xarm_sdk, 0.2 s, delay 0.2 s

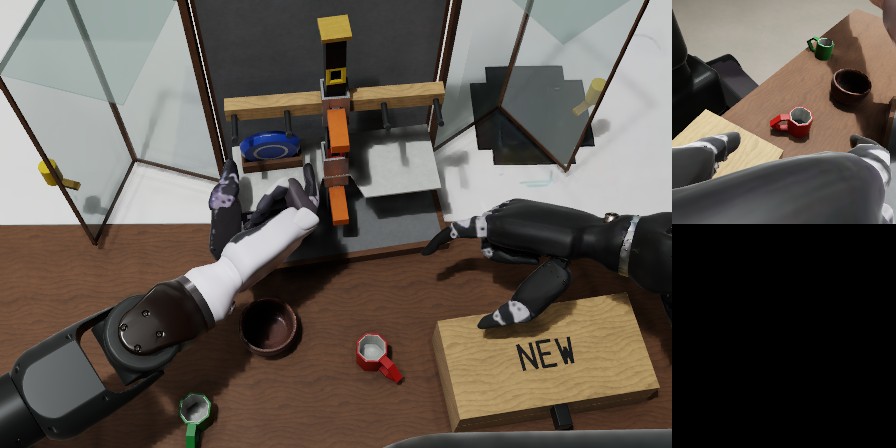R 414 -67 114, -51 71 -49, 79 61 7, 79, tips -26 74 166, -26 170 168, -36 102 114, -47 103 106, -63 105 95. L 530 129 148, 98 18 4, 18 -93 -33, 69, tips 14 93 156, 12 178 152, 27 113 100, 43 111 100, 65 111 101. Camera 97 54 858, 46 0 -89, 1 -100 0
right.set_servo_cartesian([414.2, -66.5, 114.5, 171.8, -60.3, 135.1])
right.set_gripper_position(757)
right.move_thumb(-26.4, 74.2, 166.4)
right.move_index(-26.3, 170.3, 168.0)
right.move_middle(-35.6, 102.1, 114.2)
right.move_ring(-46.6, 103.2, 106.5)
right.move_little(-62.8, 104.8, 94.8)
left.set_servo_cartesian([530.3, 129.1, 147.8, -82.4, -70.5, -86.8])
left.set_gripper_position(691)
left.move_thumb(14.1, 92.5, 155.9)
left.move_index(11.8, 178.0, 152.2)
left.move_middle(26.6, 113.2, 100.4)
left.move_ring(43.0, 110.9, 99.8)
left.move_little(65.5, 110.7, 101.4)

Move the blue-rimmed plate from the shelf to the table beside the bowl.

right.set_servo_cartesian([414.9, -78.2, 120.7, 171.7, -60.2, 134.6])
right.set_gripper_position(810)
right.move_thumb(-26.5, 74.9, 166.3)
right.move_index(-26.4, 170.1, 168.0)
left.set_servo_cartesian([530.6, 128.3, 148.2, -82.2, -70.5, -87.1])
left.set_gripper_position(733)
left.move_thumb(14.2, 93.3, 155.8)
left.move_index(11.9, 177.3, 152.4)
